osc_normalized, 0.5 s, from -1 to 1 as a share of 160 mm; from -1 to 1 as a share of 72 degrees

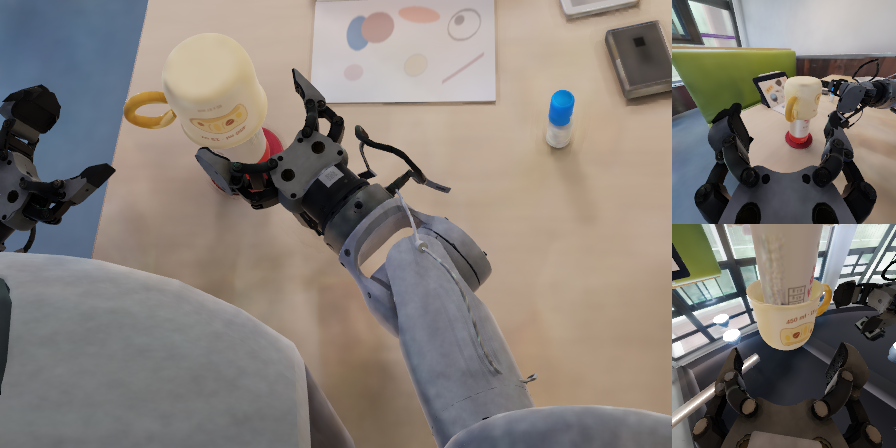R 425 23 167, 67 73 12, -74 67 0, 119. L 405 185 176, 67 -72 21, -73 -68 0, 103. Camera -5 -200 867, 40 16 -90, 6 -99 -14

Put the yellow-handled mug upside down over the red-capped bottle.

[-0.187, -0.206, 0.231, 0.002, -0.001, 0.001, -0.99, 0.000, 0.000, 0.000, 0.000, 0.000, 0.000, -0.71]
